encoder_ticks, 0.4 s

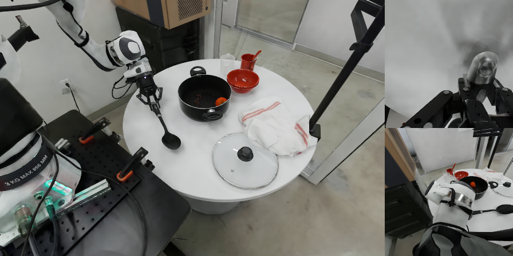R joints 54 64 -28 -103 9 132 142, 460 138 27, -24 -51 -83, 90 -43 1, 23. Camera 73 -434 650, 49 43 -76, 63 -78 -4
2664,2779,1735,879,2155,3547,3667,23

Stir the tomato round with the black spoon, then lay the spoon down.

2656,2789,1741,892,2156,3541,3666,0
